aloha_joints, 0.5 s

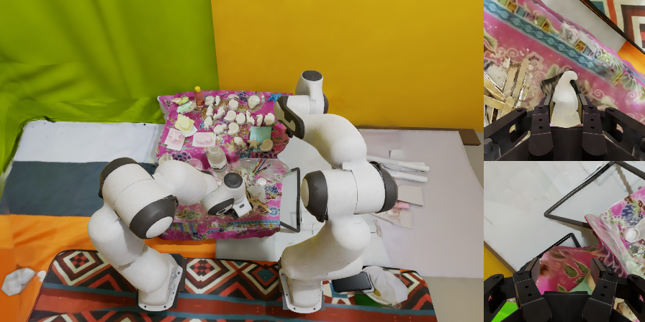R joints 4 5 -2 -117 0 123 89, 567 -283 248, 0 -1 -100, -75 66 -1, 62. L joints -35 10 -13 -154 7 163 46, 266 -12 33, 0 0 -100, -56 83 0, 30. Camera -130 -44 1231, 48 0 -88, 1 -100 0
[-0.619, 0.177, -0.219, -2.680, 0.124, 2.846, 0.810, 0.36, 0.064, 0.093, -0.032, -2.048, -0.002, 2.145, 1.546, 0.73]

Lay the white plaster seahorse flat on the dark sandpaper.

[-0.628, 0.196, -0.208, -2.676, 0.144, 2.863, 0.793, 0.00, 0.064, 0.093, -0.032, -2.048, -0.002, 2.145, 1.546, 0.73]
